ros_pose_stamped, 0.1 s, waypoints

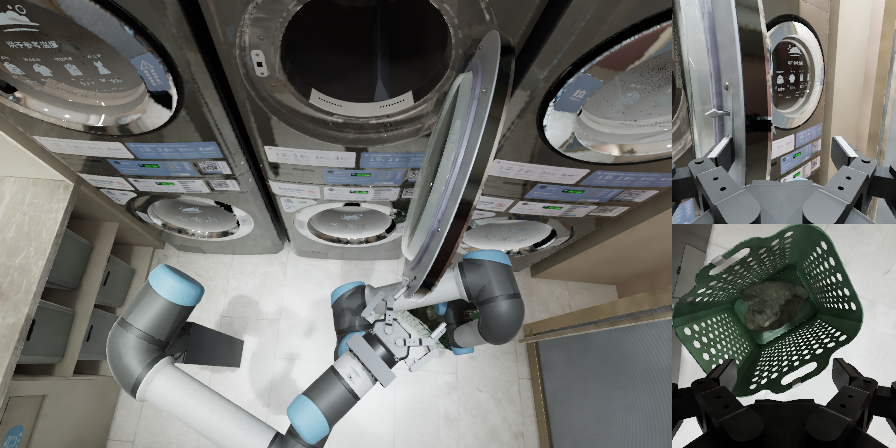R 238 -764 527, 0 0 -100, -95 -32 0, 85. L 66 -416 1480, 72 -70 0, -70 -72 0, 85. Camera -64 -263 2198, 37 3 -93, 8 -100 0
right_pose: {position: {x: 0.2381, y: -0.7644, z: 0.5275}, orientation: {x: -0.813, y: 0.582, z: 0.001, w: 0.000}}
right_gripper: {position: 0.0849}
left_pose: {position: {x: 0.0656, y: -0.4165, z: 1.4798}, orientation: {x: 0.655, y: -0.264, z: 0.656, w: 0.268}}
left_gripper: {position: 0.0849}

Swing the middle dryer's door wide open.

right_pose: {position: {x: 0.2385, y: -0.7640, z: 0.5267}, orientation: {x: -0.812, y: 0.583, z: 0.003, w: -0.002}}
left_pose: {position: {x: 0.0580, y: -0.4512, z: 1.4778}, orientation: {x: 0.654, y: -0.266, z: 0.655, w: 0.267}}
left_gripper: {position: 0.0850}
